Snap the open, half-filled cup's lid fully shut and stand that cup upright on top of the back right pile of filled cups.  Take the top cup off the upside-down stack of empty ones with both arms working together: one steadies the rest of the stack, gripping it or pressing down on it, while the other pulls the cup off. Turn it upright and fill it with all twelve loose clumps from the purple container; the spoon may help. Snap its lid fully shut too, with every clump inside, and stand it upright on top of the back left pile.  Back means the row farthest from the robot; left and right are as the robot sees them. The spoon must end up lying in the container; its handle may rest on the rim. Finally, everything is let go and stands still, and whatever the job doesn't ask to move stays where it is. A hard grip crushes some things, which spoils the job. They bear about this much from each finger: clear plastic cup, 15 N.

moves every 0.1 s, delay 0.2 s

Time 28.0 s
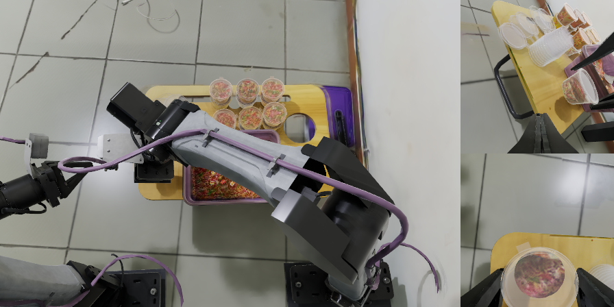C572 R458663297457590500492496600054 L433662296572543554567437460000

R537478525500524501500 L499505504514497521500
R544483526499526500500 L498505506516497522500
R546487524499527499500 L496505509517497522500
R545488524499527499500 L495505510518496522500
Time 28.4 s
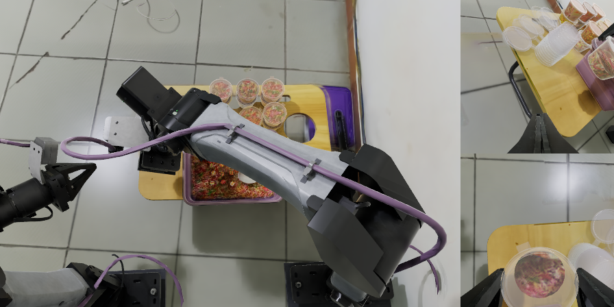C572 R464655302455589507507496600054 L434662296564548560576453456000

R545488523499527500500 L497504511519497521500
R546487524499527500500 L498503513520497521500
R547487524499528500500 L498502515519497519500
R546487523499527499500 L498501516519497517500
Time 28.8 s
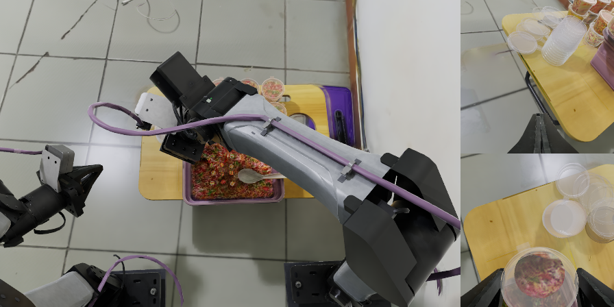C572 R477654309460590516533498594054 L437664296555549568583473452000

R546489522499527499500 L498500518518498514500
R546490521499527499500 L499498519518498513500
R548490520499527499500 L501497520517499510500
R548489520499527498500 L504498519515500508500
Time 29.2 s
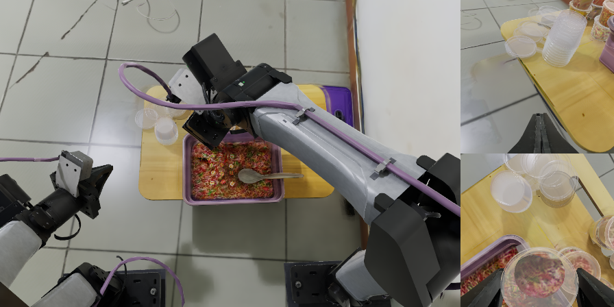C572 R490652318467591523557500582054 L441667297550546573585488450000

R548489520499527498500 L505498520514501505500
R547489520499527498500 L506496521513501504500
R546489522501520499500 L506495520513501503500
R544488525502513500500 L506492520513501503500
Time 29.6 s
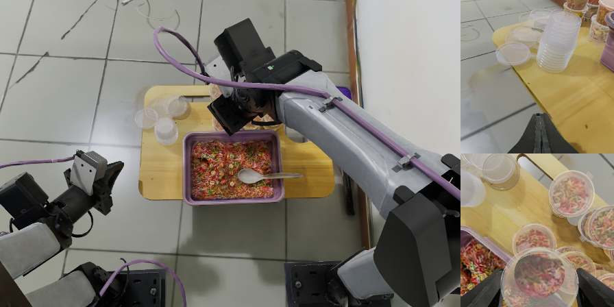C572 R504652324476593527577501564054 L446670300552542574584492446000

R540488525504507501500 L505491519512501503500
R536489524504502501500 L506491518512501503500
R530492521504498500500 L505491516511501502500
R525493518503496500500 L504492514510501502500
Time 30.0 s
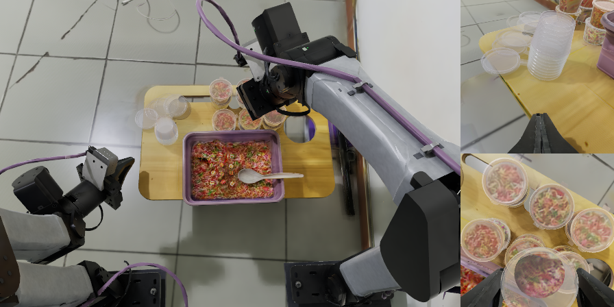C572 R518651331482594529587501550054 L450673303556539573581492442000

R520496516503496500500 L503490513510500502500
R517497512502496500500 L502490513510500502500
R510497508502496500500 L503491513509500502500
R504495506502497500500 L503492513509500502500
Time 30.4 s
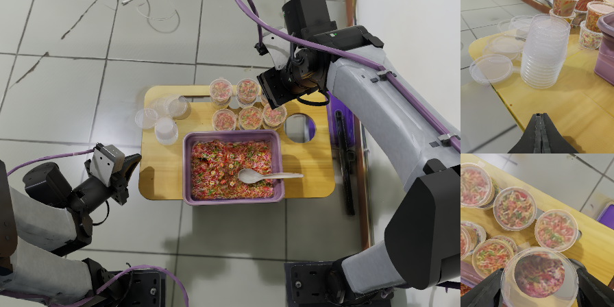C572 R527651336482594530587501549054 L454674305559536572579491439000

R501495505502497500500 L503491513509501502500
R500495504502497500500 L502491513509500502500
R501496504502498500500 L502491513510500502500
R501496503 L503492512509500501500
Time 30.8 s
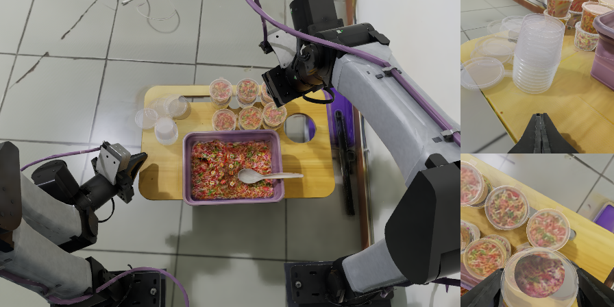C572 R528651337482594530587501550054 L456675306562534571577490437000

R501496503 L501491512509500501500
R501496503 L498488511510499502500
R501497503 L497487510509499503500
R501498502 L497489507508499503500
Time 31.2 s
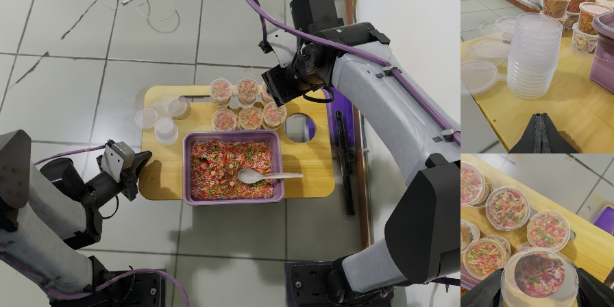C572 R528650337481593530586500552054 L458676308564533570576490436000

L497490506507499503500
L497490506507499503500
L497490506507499503500
L497490506507499503500
L498491505506499502500
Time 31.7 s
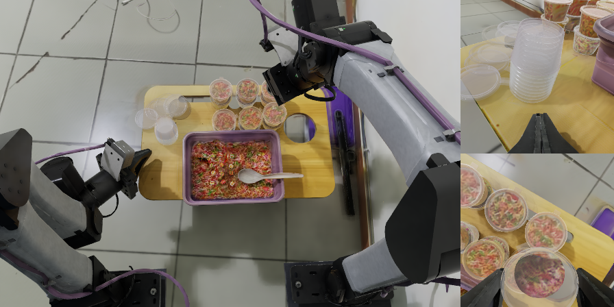C572 R529650338481593531586500552054 L458675308563532571576491436000

L498493504505499501500
L499496502
hold
L501502498
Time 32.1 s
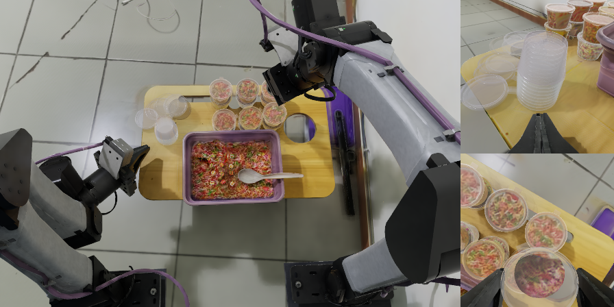C572 R529650338481593531586500552054 L457673310562529573577497436000

L501504497
L501505497
L501504498
L500502499
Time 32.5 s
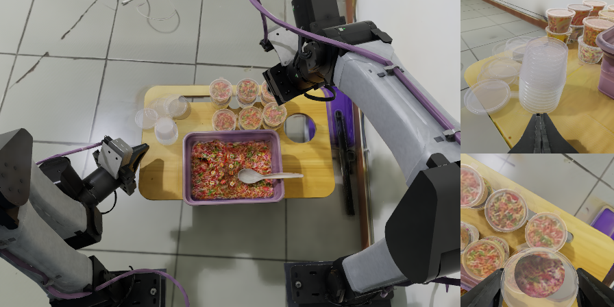C572 R529650338481593531586500552054 L457672310562528574577498436000

hold
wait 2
R497506509502500501500
R495511517504500501500
R495514521504500501500
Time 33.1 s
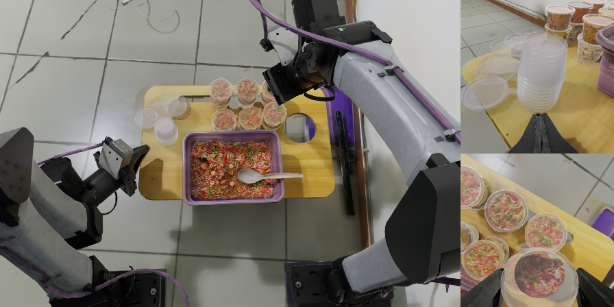C572 R529650338481593531586500552054 L458673310562528573577496436000

R495519519
R496518516
R497512512502500501500
R498510508501500501500
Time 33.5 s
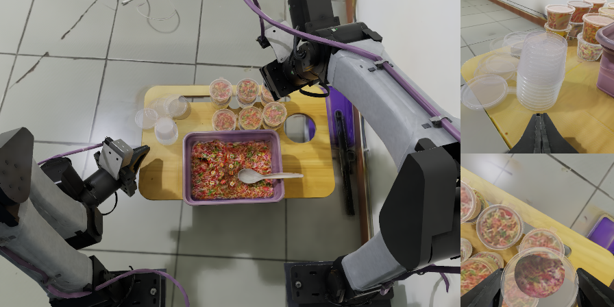C572 R527653343480592534586499552054 L458673310562529573577496436000

R499510505500500500500
R500513502497500499500
R500517500496500499500
R500516499496500499500
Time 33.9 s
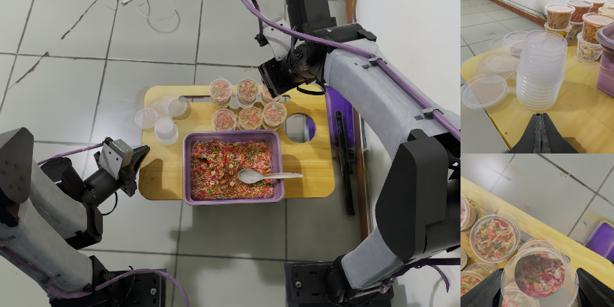C572 R527655346480591536586499552054 L458673310562529573577496436000

R500514499496500499500
R500511499497500499500
R500509500
R500507500
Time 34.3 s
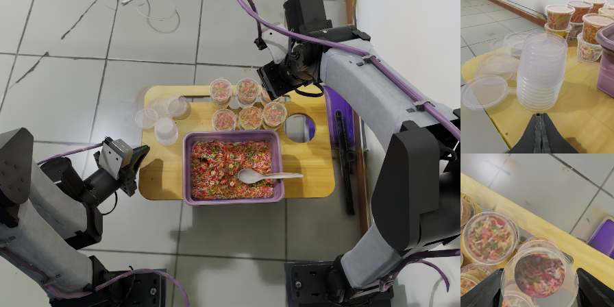C572 R527659345480592533586500552054 L458673310562529573577496436000

R500505500
R500505500
R500505500
R500504500
R500502500
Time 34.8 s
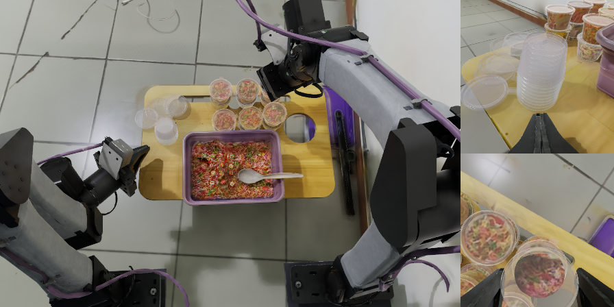C572 R527660345481593532586500552054 L458673310562529573577496436000

hold
hold
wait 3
R500500500500500500514 L500500500500500500540
R500500500500500500513 L501500500500500500540
